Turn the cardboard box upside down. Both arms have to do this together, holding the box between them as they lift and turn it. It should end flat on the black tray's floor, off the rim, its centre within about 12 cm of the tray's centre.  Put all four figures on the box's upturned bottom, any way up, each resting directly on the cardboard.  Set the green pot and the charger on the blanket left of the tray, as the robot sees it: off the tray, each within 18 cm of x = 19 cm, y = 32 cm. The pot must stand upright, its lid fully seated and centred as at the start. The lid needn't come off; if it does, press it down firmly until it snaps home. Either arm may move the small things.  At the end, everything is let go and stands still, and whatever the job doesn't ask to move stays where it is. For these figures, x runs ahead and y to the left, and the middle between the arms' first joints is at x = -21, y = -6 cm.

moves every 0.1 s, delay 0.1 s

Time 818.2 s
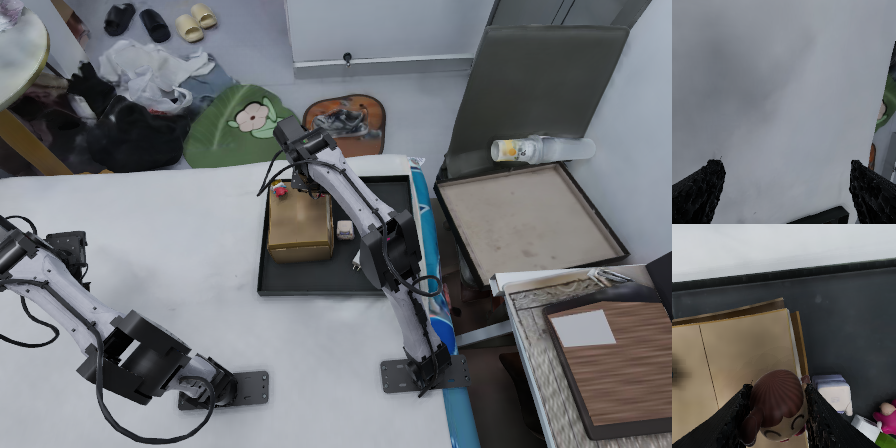C561 R484705392506594534599499486034 L363687334479589540491458590078

R481497510507486505500
R486507510506492504500
R488507509505495504500
R487501512507497505500
R487499514508498505500
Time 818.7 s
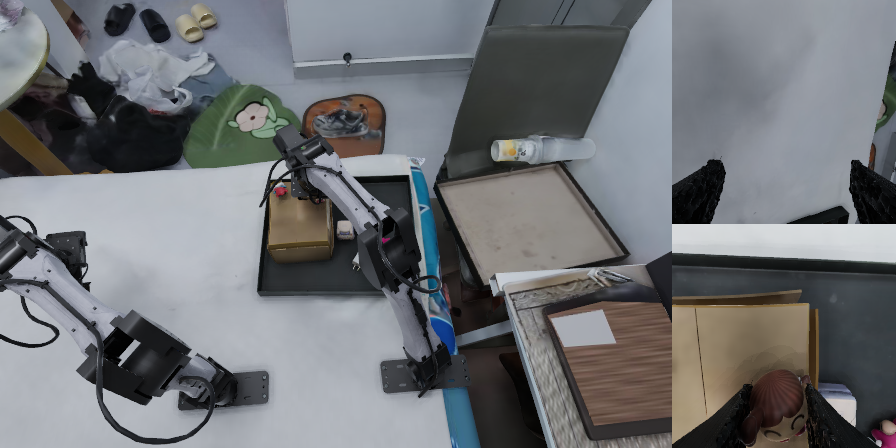C561 R482711391504595532600496500034 L363687334479589540491458590078

R489501513507498504500
R490503512506498503500
R489502513506498504500
R489504513506498504500
R489507512505498504500
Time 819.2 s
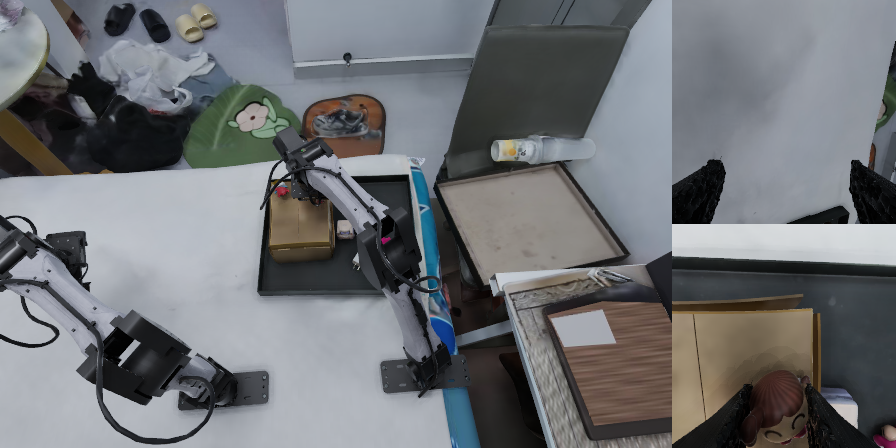C561 R483713392505594534600495499034 L363687334479589540491458590078

R489509511505498504500
R489511510504498504500
R489514510504498504500
R490513509503498504500
R491513508502498504500
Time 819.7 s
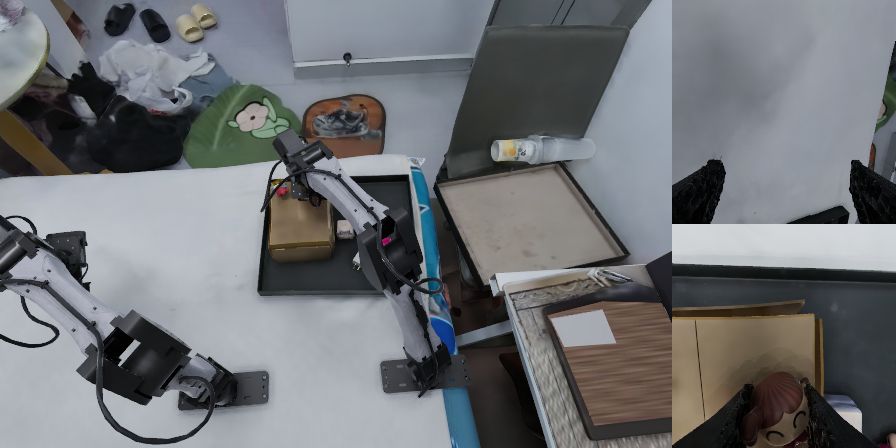C561 R482713393504593537600496499033 L363687334479589540491458590078

R491513507501498503500
R492512506500498503500
R492512506500498503500
R492512506500498503500
R492512506500498503500
R492512506500498503500
R492503506500498503500
R492493506500498503500
R492493506500498503519
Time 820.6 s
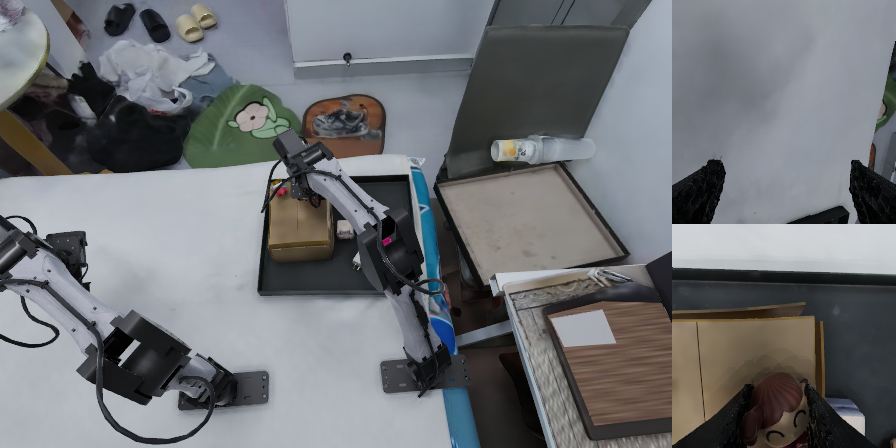C561 R482713394504592538600496499033 L363687334479589540491458590078

R492493506501498503519
R495484501499498502511
R498474498498498501500
R499459497499491504500
R501452494499484507500
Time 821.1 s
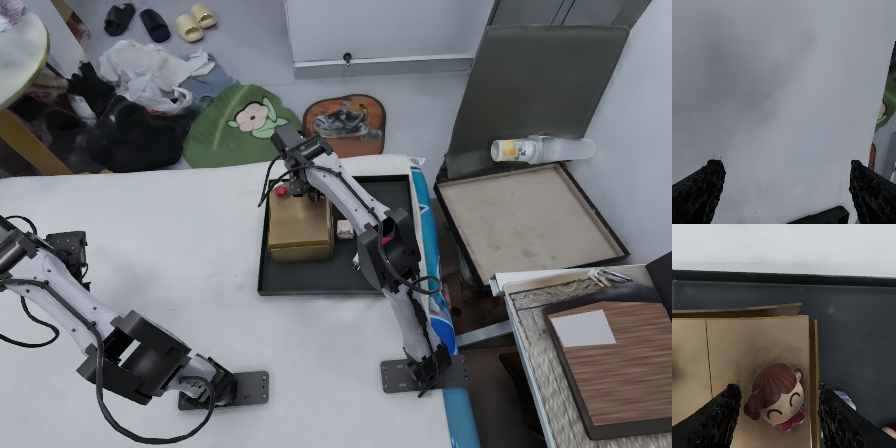C561 R482707393504593538600496500050 L363687334479589540491458590078

R507465485500476507500
R514470481503472508500
R520473474506472509500
R515471478510472511500
R508473486511474512500
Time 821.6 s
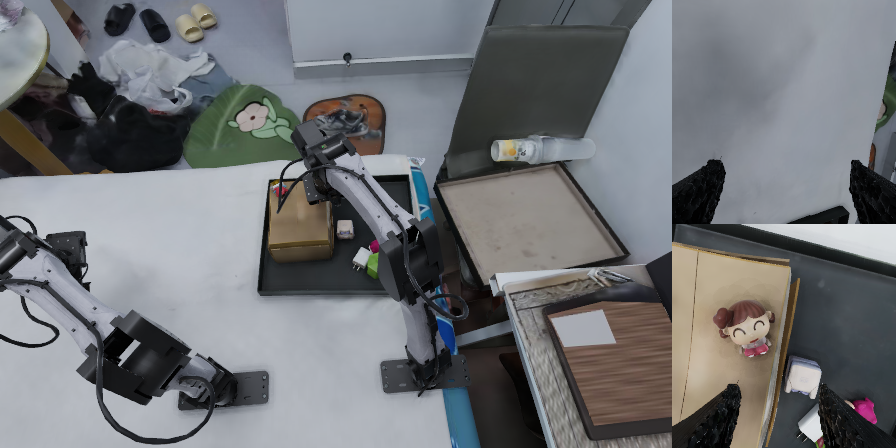C561 R491703382496596529597497522050 L363687334479589540491458590078

R507477487511475511500
R509480486511475510500
R512482481510476509500
R513480480510476509506
R512480479509476509506
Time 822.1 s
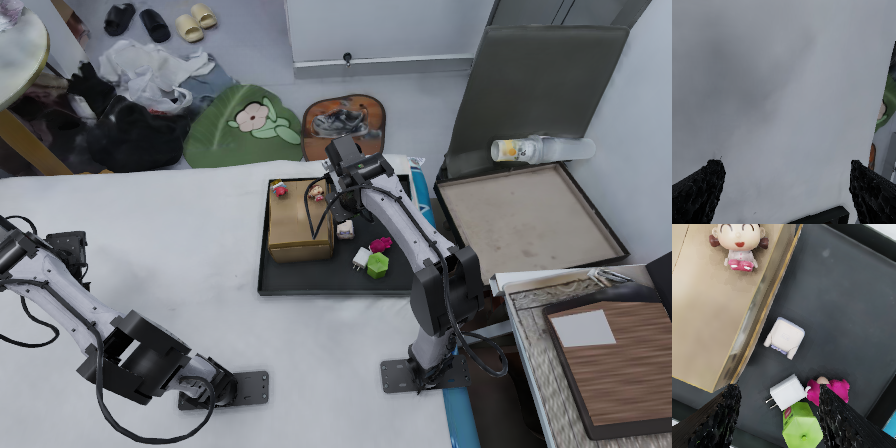C561 R502701370486595528589500545052 L363687334479589540491458590078

R513483477508476509500
R507485484508480508500
R507490480506480508500
R509493476505479508500
R514497470504478508500
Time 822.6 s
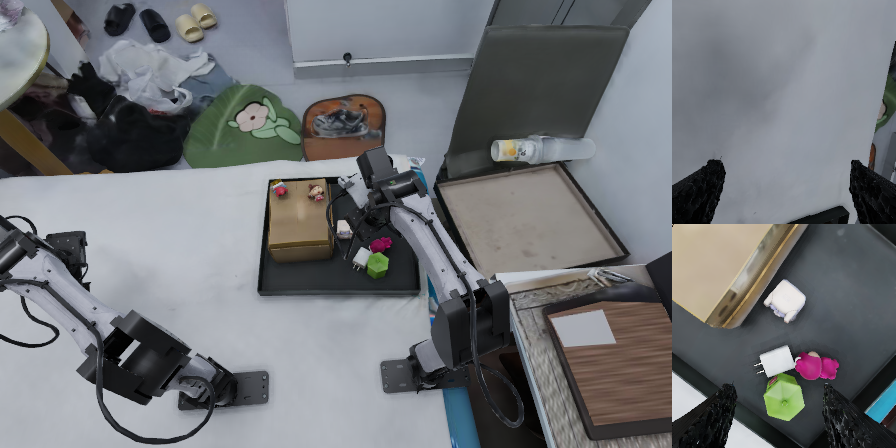C561 R511701360478594526579502561056 L363687334479589540491458590078

R509494476504481507500
R506499477505478508507
R507507477506476508507
R509511477506476509500
R502513491509480508500
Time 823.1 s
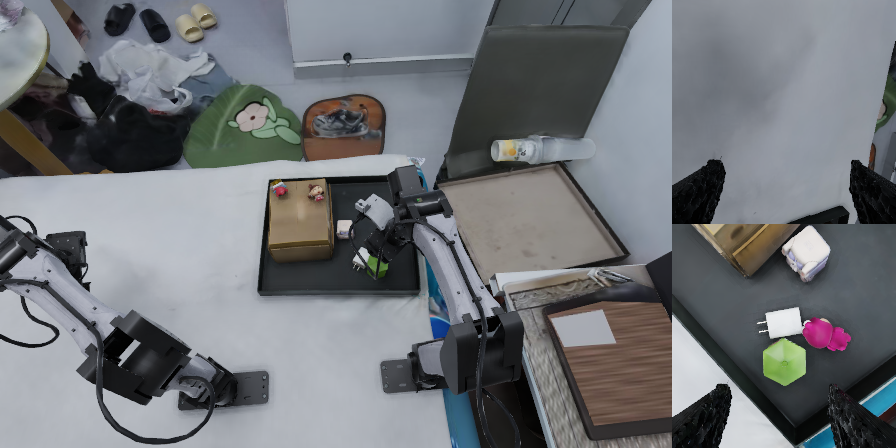C561 R520706349472594518567506574062 L363687334479589540491458590078

R493512504512483507500
R489513511513487507500
R489508518514490507500
R490503520513493507500
R490500519512495506500
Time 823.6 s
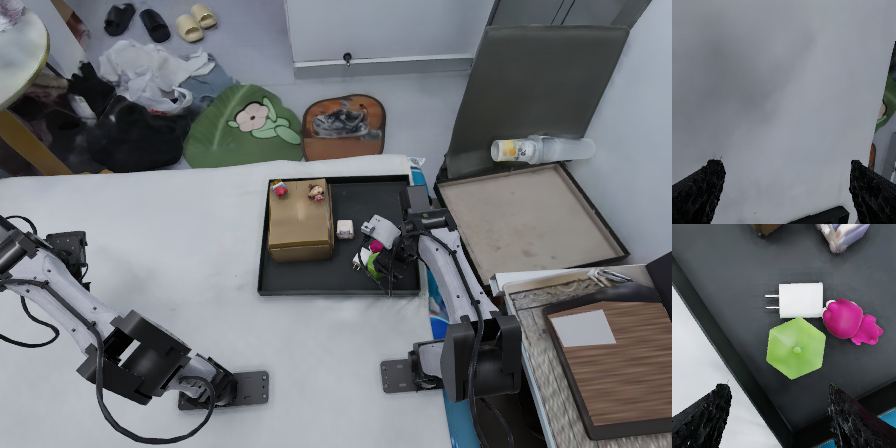C561 R522716345469594515556506583062 L363687334479589540491458590078

R491500516510496506500
R491500514508497505500
R492500513507497505500
R492501513506497505500
R493503512505497504500
